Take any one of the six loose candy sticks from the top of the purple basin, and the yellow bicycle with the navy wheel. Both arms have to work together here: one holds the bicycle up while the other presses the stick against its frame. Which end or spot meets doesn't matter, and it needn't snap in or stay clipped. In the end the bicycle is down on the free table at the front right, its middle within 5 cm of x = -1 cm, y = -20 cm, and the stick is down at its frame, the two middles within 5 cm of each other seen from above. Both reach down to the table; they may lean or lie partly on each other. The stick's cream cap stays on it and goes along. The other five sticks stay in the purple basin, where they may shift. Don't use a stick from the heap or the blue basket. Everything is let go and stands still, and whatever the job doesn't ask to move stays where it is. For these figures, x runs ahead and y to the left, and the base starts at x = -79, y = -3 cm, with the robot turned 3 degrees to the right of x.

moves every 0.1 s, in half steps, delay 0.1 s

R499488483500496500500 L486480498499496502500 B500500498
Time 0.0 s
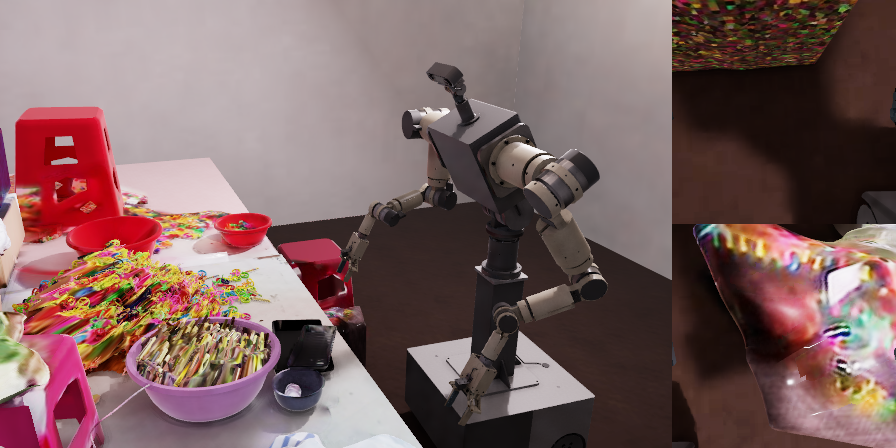C520 R507770826458590490470497595076e598693862 L584787627457589488470498595076e677691649 E500544

R500474466499494502500 L475458494497492501500
R500458446497490501494e476500509 L459432491497486503493
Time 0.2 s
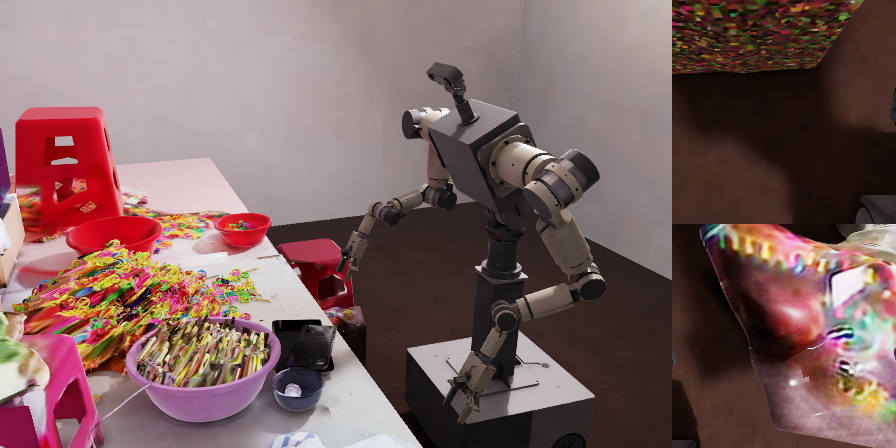C520 R507767823457590489468497595076e596693862 L582782626457589486467499595076e676692651 E500544

R501448429497488501494e460500513 L445412489498482506493
R498444426499486504493 L440408490499482504492
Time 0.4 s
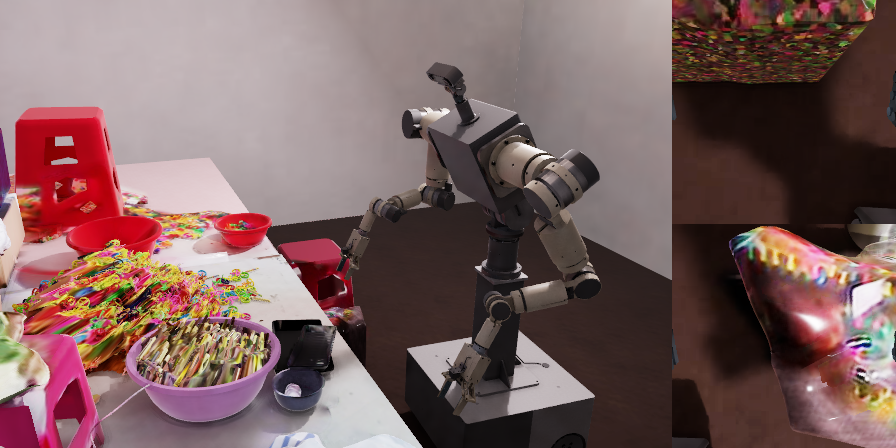C520 R507762815458590486464497593072e593693862 L576773625456588482461500592071e672693655 E500544

R498444424497486501500 L438408489497480503500
R498444424497486501495 L438408489496480505494
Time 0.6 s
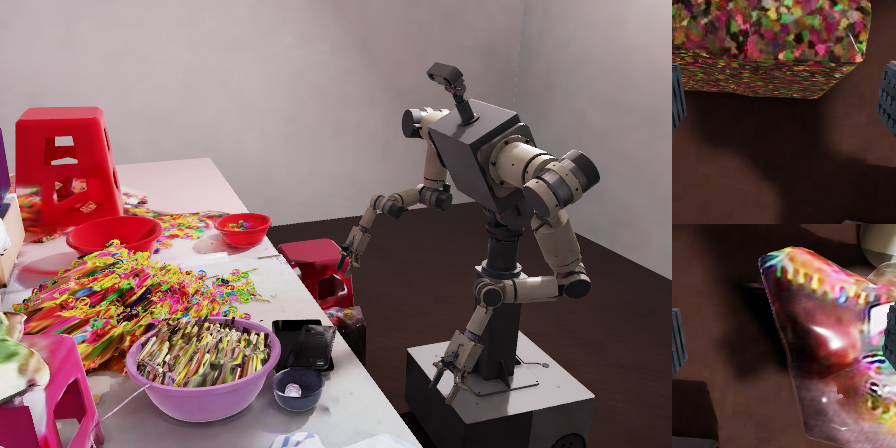C520 R507756807458589483459498591069e590694859 L570762624458588477454501589067e666694658 E500544

R498444424497486503500e447500488 L440408492496482507500
R500444425497486503495e440498490 L438408491496482505494
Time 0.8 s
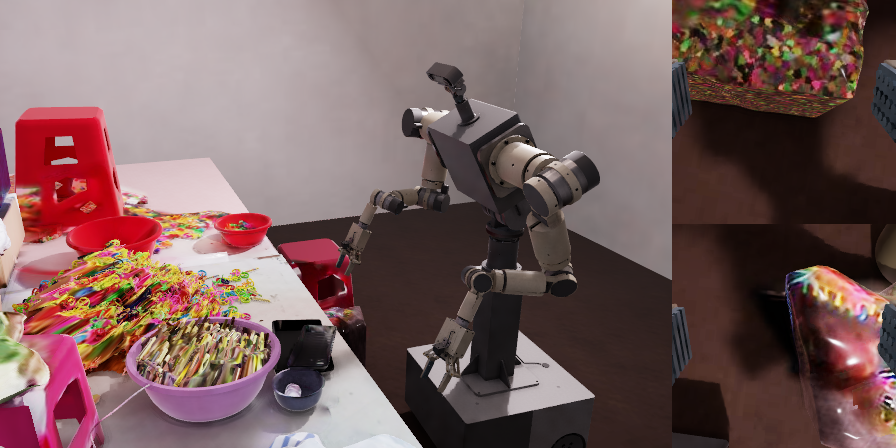C520 R507749798459589480454499589066e585694857 L563752622458586472448502585064e657695663 E500544

R499444429499486502500 L438406489498482506500e413506496
R499444422497486501495 L438404489498482508494e413502484
